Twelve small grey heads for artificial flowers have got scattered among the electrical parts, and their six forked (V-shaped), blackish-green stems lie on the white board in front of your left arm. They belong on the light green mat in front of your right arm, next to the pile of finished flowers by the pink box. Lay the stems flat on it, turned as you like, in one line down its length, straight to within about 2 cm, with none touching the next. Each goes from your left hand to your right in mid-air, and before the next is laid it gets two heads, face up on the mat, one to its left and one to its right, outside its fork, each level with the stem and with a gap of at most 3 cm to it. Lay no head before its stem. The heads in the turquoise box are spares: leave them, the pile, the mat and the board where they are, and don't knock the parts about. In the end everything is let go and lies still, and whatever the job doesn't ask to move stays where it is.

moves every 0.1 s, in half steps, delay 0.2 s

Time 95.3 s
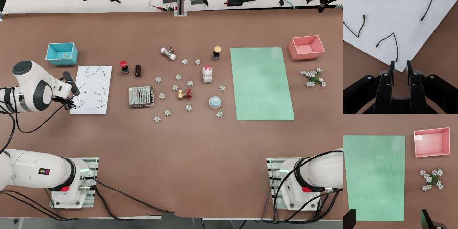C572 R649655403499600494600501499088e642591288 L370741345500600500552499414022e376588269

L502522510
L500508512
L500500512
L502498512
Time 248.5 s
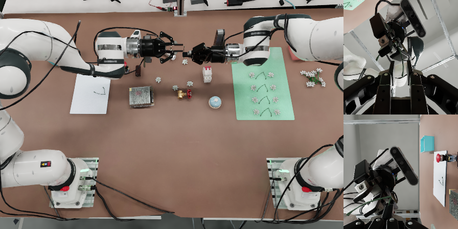C572 R511693386400501500501600497002e626609315 L509685388600501499502447585023e386608315

R640542511493480460498 L344558475469514563500
R672552516487470442498 L347562469467516569500
R684550522485466430498 L351564467464516571500
R682548524486464424498 L355566467466514571500
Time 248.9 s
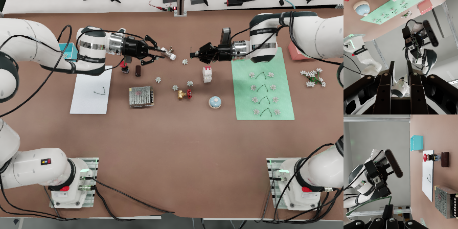C572 R523699389401512495512599496002e629609316 L487695385596527488522460589023e382603309

R676550524486464420498 L355570471468512571500
R672556524490468422498 L355574473477508570500
R670564526492470422498 L356574477483506568500
R669572528500472424498 L358574477493500566500
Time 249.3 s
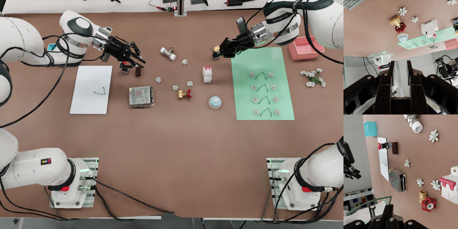C572 R551709395415547477549587497002e633608315 L462706379577558473542486590023e381599303

R671578530506474426498 L358572475501498564500
R671580534516478428498 L357572473513494562500
R675580536521482430498 L357572473523490560500
R677578538531484433498 L355572473531488559500
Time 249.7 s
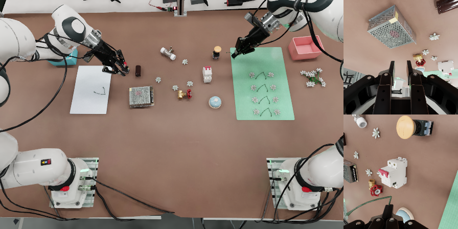C572 R576719400441575469577563508002e633609317 L438718376553579468546505589023e381597301

R679574536537486435498 L353572469535488557500
R677580528539486439498 L357574469535488555500
R676584518539486441498 L361578471535488553500
R650584505531488451498 L386574476529490543500
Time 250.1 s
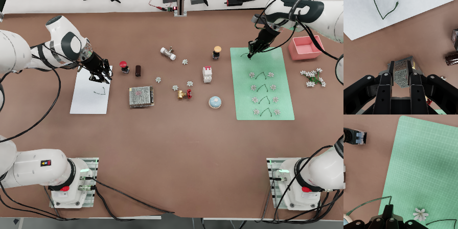C572 R601732408471594481591533524002e632610317 L414731372527594482541506591023e382594293

R624582497525490459498 L414572482525492535500
R582570492515494472498 L448558493518494522500
R554560491508496480498 L474550503512494514500
R534544491504498486498 L494542512508496506500
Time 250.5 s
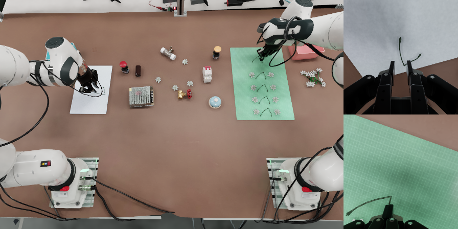C572 R621746412493600497594507532002e630610318 L395743367504600496537502593023e382592290

R526530493502498490498 L506538516504496502500
R522512492500498492498 L510530518
R520500490500498492498 L510522518
R520492492500498492498 L510514520
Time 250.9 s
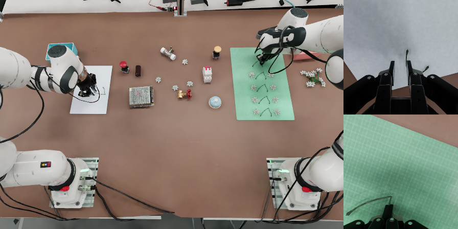C572 R623754412497600499594503533002e629613320 L392748365500600499536501593023e381593292

R520492492500498492498 L510510522
R520492492500498492498 L510508522
R520492492500498492498 L510508520
R518494492500500494498 L508508516
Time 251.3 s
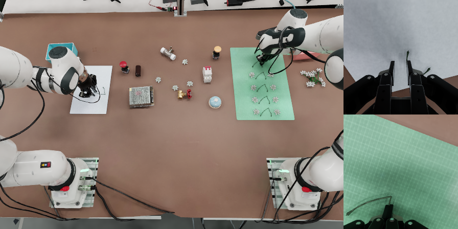C572 R624755412498600499594503533002e629614321 L392749366500600499535501594023e381594294

R512494490 L504506510
R506494490 L500504504
R502494492
R498492494
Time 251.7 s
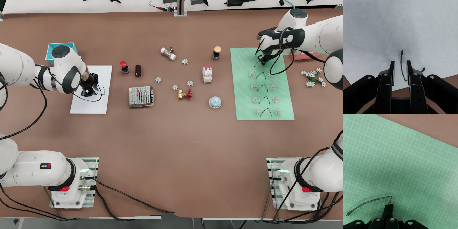C572 R626755412500600499594500535002e628614320 L393750368500600500535500594023e382595296

R498492494 L500496498
R498492496 L500496498
R498494498 L500496498
L500496498
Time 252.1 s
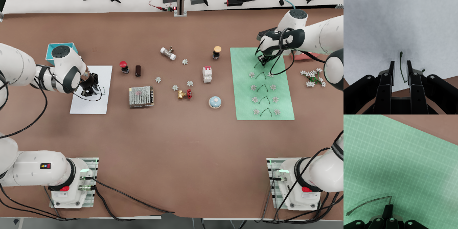C572 R626754411501600499594500534002e628613320 L393750368500600500534500594023e381595296

L500496498
L500496498
L500496498
L500496498
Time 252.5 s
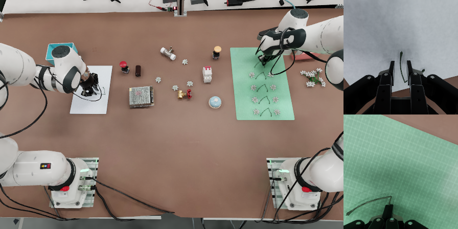C572 R626754411501600500594500534002e628613319 L393750368500600500534500594023e381595296

R500500500500500500540 L500496498
R500498500500500500540 L500496498
R492474502500498500540 L500496498
R486450502500498500540 L500496498
R442420503500496500540 L500496496
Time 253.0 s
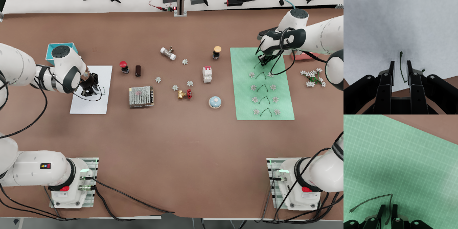C572 R626753411501600500594500534020e628612319 L393750368500600500534500594023e381595296

R404400502500492502540 L500498496
R360404503500488502537 L500498494
R332420506500484502525 L498500494
R318444510500484502513 L498500494
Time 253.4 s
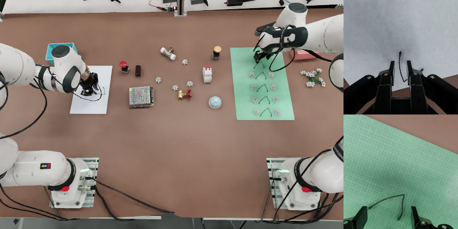C572 R618744412501600501593499536069e627609315 L393750368500600500535500594023e382595296

R316466514500484502500 L498500496
R318478520500484502500
R319486526500482502500
R319492532500482500500
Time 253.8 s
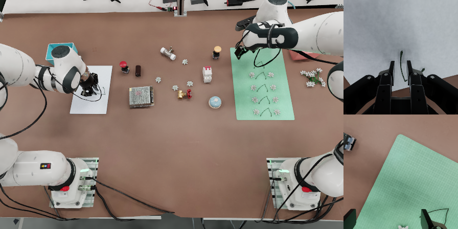C572 R590733411499600503590500544088e621606310 L393750368500600500535500594023e382595296

R317496536500484500500
R313498538500484500500
R309500538500484500500
R307514538500482500500
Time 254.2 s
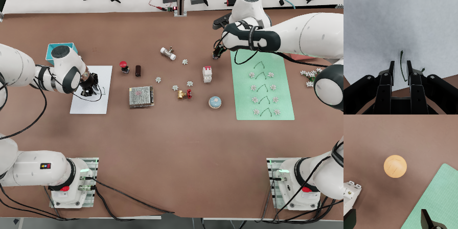C572 R563728411497600505586500552088e613610311 L393750368500600500535500594023e382595296

R305528538500482500500
R321572538500484500500
R335610539500486500500
R379640535500490500500
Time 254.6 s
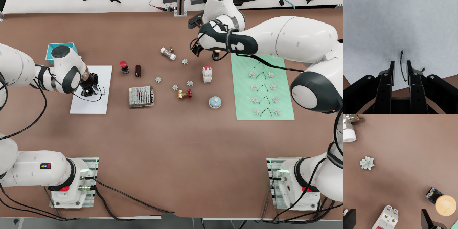C572 R535726412496600506580499559088e603621315 L393750368500600500535500594023e382595296

R415654534500494500500
R453634529
R471604527
R481568526
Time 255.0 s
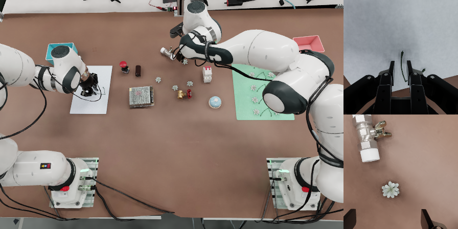C572 R518743413497600506577498564088e593639320 L393750368500600500534500594023e381595296

R486544520
R488526518
R492520516
R492518514
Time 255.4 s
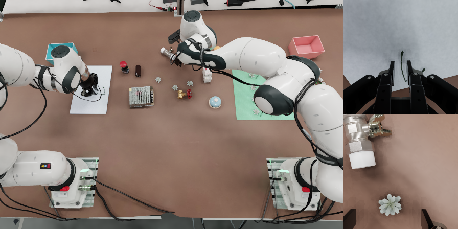C572 R516753415497600506577498564088e591648322 L393750368500600500535500594023e381595296

R494518512
R494520512
R494520512
R494518512
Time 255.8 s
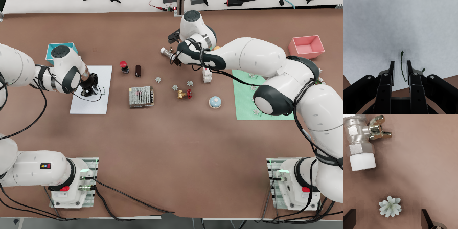C572 R516753415497600507577498564088e590649323 L393750368500600500534500594023e381595296

R492512508
R492502506
R494496502
R496492498
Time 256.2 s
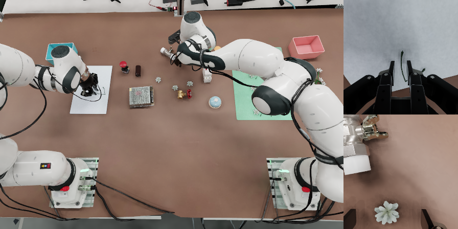C572 R516756417496600507577499563088e590652323 L393750368500600500534500594023e381595296

R500492494
R502496494
R504498494
R504498494
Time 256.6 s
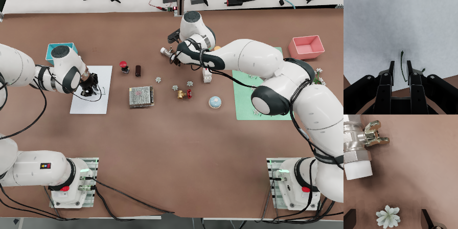C572 R514755417495600507577499563088e591653324 L393750368500600500534500594023e381595296

R504498496
R504498496
R504498496
R504498496
R504498496
R504498496
R504498496
R504498496
R504498496
R502498498
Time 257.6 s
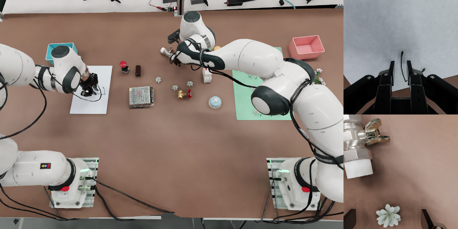C572 R515756417496600506577499564088e591653324 L393750368500600500534500594023e381595296

hold
hold
hold
hold
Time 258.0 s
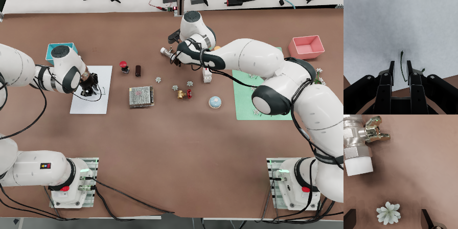C572 R515755417496600506577499564088e591652324 L393750368500600500534500594023e381595296

hold
R498502502500500500460
R498504500500500500460
R498502500500500500460
R498502502500500500460
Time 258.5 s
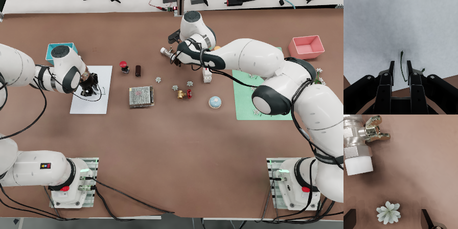C572 R515755416496600506577499564080e591652324 L393750368500600500534500594023e381595296

R498502502500500500460
R498502502500500500460
R498502502500500500463
R498502502500500500477
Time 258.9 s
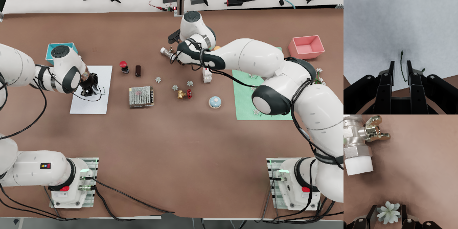C572 R515755416496600506577499564030e591652324 L393750368500600500534500594023e381595296

R500476502500500500477
R502452500500500500477
R518404500500498500490
R536362497498496500490
